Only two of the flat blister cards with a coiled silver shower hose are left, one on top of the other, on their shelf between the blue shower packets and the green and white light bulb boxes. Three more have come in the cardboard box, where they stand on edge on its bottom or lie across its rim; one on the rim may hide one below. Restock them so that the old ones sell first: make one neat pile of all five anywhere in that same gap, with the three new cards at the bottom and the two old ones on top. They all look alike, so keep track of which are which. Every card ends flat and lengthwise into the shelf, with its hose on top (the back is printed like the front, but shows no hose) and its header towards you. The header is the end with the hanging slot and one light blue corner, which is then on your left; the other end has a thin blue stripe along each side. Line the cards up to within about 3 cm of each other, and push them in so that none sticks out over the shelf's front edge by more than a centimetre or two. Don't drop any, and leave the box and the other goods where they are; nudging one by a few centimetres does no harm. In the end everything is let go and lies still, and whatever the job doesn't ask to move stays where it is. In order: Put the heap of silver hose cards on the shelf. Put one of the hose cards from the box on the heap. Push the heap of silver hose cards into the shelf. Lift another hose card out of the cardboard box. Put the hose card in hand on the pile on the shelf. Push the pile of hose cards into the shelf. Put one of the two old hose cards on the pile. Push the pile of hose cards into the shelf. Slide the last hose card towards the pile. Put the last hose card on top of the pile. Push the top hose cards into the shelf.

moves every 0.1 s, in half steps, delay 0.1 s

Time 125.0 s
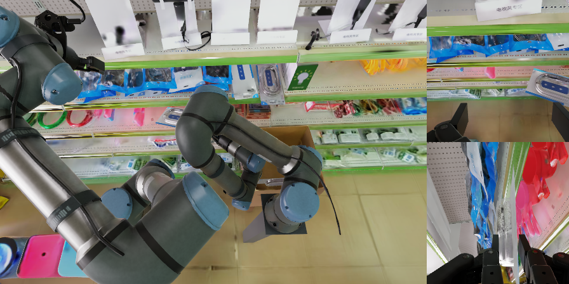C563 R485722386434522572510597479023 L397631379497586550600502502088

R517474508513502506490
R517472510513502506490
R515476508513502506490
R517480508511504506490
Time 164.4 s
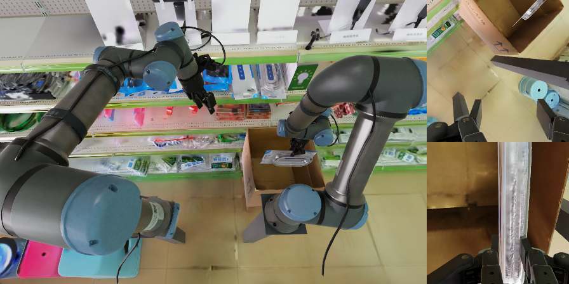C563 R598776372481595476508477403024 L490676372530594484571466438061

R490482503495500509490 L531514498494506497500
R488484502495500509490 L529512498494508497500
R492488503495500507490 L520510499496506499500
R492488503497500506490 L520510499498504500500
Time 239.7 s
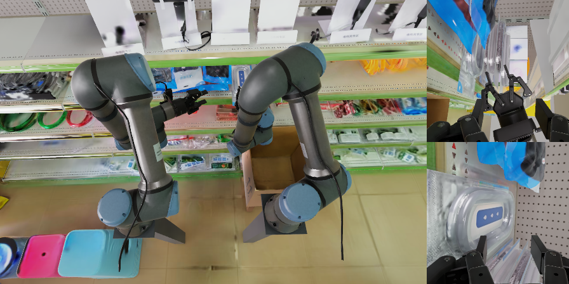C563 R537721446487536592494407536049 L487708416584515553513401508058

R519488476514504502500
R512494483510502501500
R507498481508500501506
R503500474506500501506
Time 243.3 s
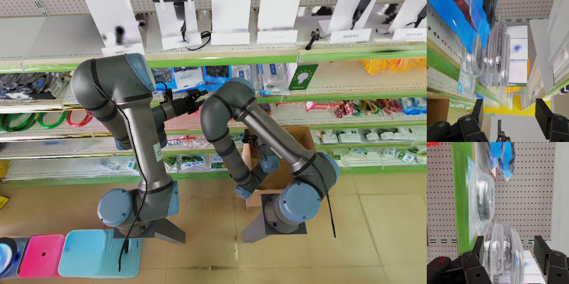C563 R545725412488502599499400502055 L487708416584515553513401508058

R503500494
R503502494502500502500
R503502494
R501502494
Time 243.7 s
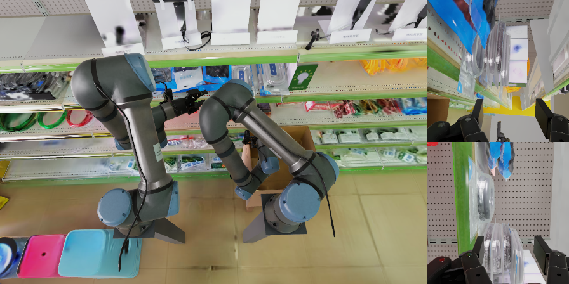C563 R546725411488501599500400501055 L487708416584515553513401508058

R501502494
R503500494
R503500496
hold
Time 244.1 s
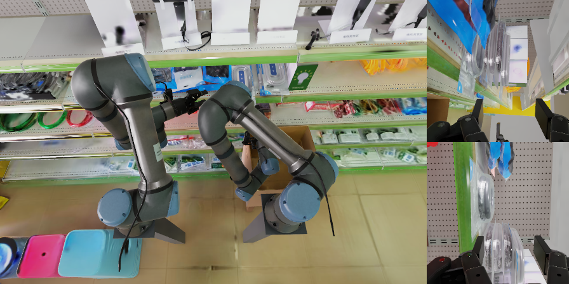C563 R546725411488501599500400501055 L487708416584515553513401508058

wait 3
R493508505
R486514512
R480520517502498500500
R480518517
R480520517
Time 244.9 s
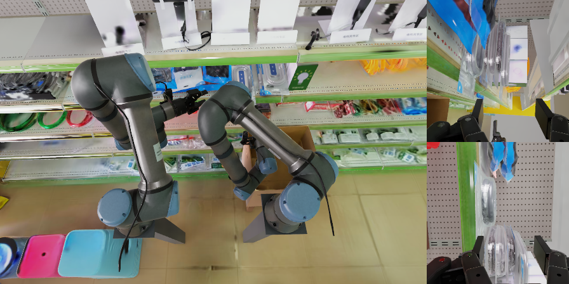C563 R543728412487500599500400500055 L487708416584515553513401508058

R480520517
R480520517
R484516514
R486514516
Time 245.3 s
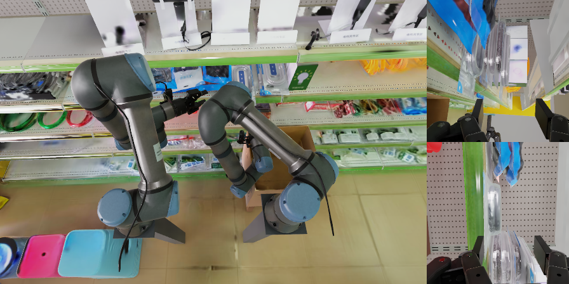C563 R540731416487500599500400500055 L487708416584515553513401508058

R487512520
R484512526
R484510528
R484510528
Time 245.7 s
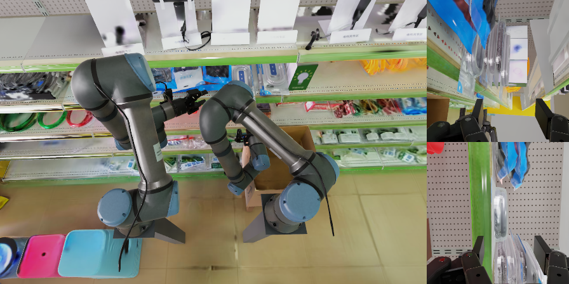C563 R537734419487500599500400500055 L487708416584515553513401508058

R486510528
R489506519
R493500521
R495498526
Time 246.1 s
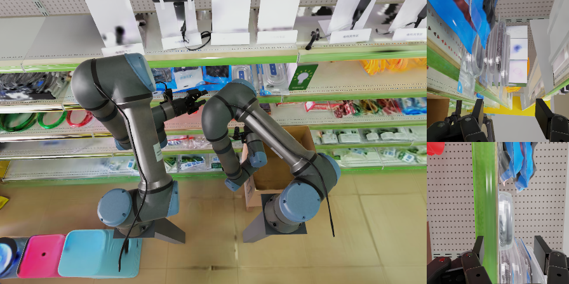C563 R535736423487500599500400500055 L487708416584515553513401508058

R495498534
R495498534
R495498534
R494498527
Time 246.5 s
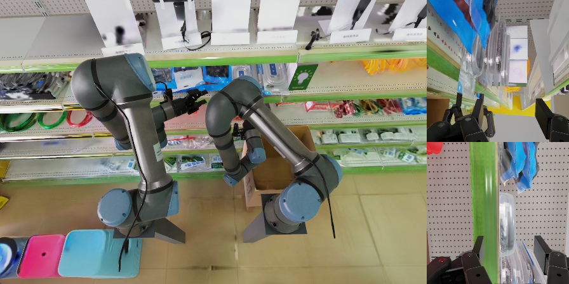C563 R534736429487500599500400500055 L487708416584515553513401508058

R496498516500498500460
R497496506500498500460
R500496502500500500460
R500498502500500500461
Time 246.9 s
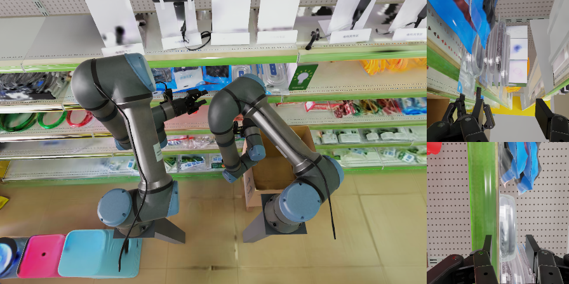C563 R534736432486500599500400500031 L487708416584515553513401508058

R500498502500500500475
R500498502500500500476
R498498500500500500476
R500496500
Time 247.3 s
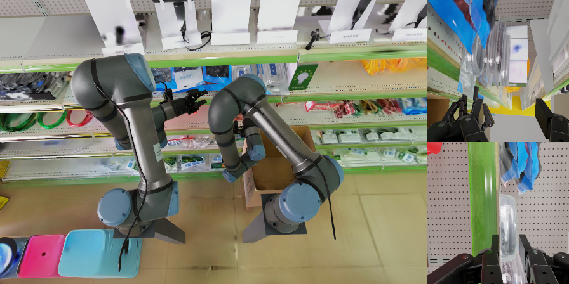C563 R534736432486500599500400500023 L487708416584515553513401508058

R498496500
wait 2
R500486500
R501474496504500501490
R501466494
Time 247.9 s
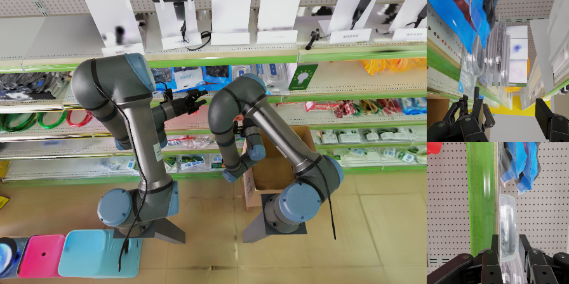C563 R534735432486500599500400500023 L487708416584515553513401508058

R499464494
R499464494502502502490
R499466494
R499468494504500503490
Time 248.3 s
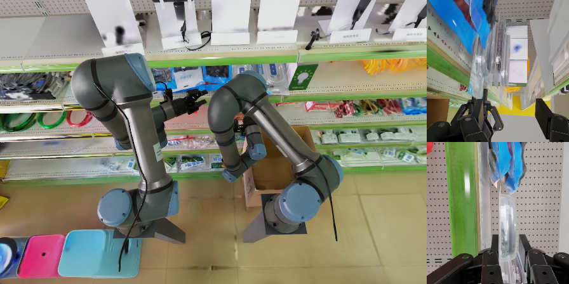C563 R534729430487499599500400499023 L487708416584515553513401508058

R501466496506500503490
R501466496506500503490
R501466496506502503490
R501466494506502503490
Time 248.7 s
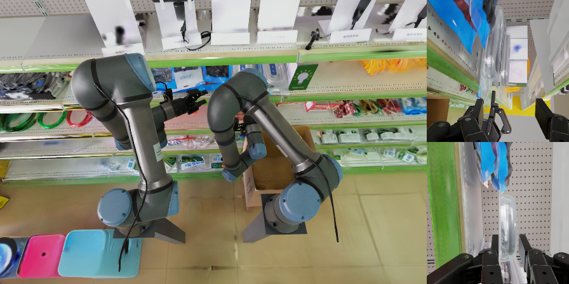C563 R534723430487496599502400496023 L487708416584515553513401508058

R501464496508502503490
R503464496506502503490
R501464496506500503490
R501472496506500501490
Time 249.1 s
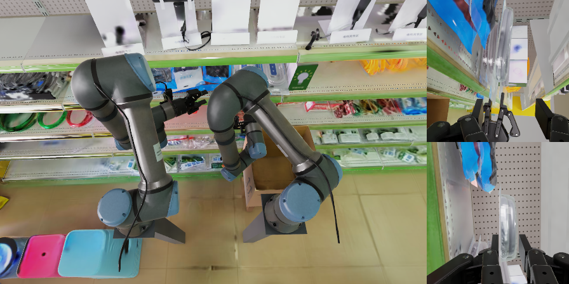C563 R534717429488492599503400492023 L487708416584515553513401508058

R505474493
R512474489
R516470488
R516470488502502500490
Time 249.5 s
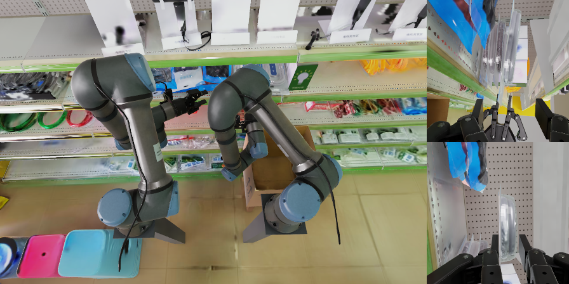C563 R536713427488490599503401490023 L487708416584515553513401508058

R514472488
R514472488
R514472488
R511480491502500500490
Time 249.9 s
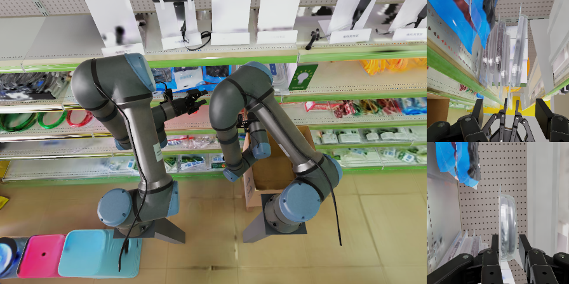C563 R538708425489489599503401490023 L487708416584515553513401508058

R515488490500500498490
R522494489497498496490
R528494486495498495490
R530494488494496497490
